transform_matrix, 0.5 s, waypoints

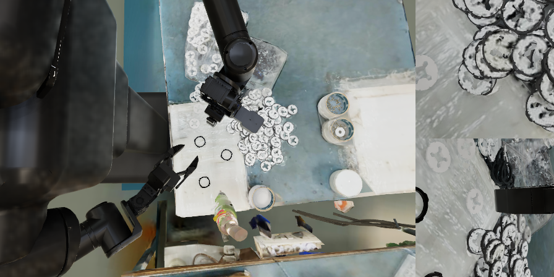R 179 -99 52, 56 65 -50, 76 -65 0, 53. L 279 30 67, 0 -1 -100, -57 -82 1, 48. Camera 245 -121 837, 0 9 -100, 100 0 0
right matrix: 0.328 0.758 0.564 0.179 0.384 -0.652 0.654 -0.099 0.863 0.002 -0.505 0.052; gripper: 0.053
left matrix: 0.822 -0.569 0.004 0.279 -0.569 -0.822 -0.009 0.030 0.008 0.005 -1.000 0.067; gripper: 0.048

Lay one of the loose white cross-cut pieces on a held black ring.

right matrix: 0.327 0.761 0.561 0.214 0.385 -0.649 0.656 -0.057 0.863 0.002 -0.505 0.018; gripper: 0.052
left matrix: 0.820 -0.572 0.005 0.280 -0.572 -0.820 -0.006 0.028 0.008 0.002 -1.000 0.016
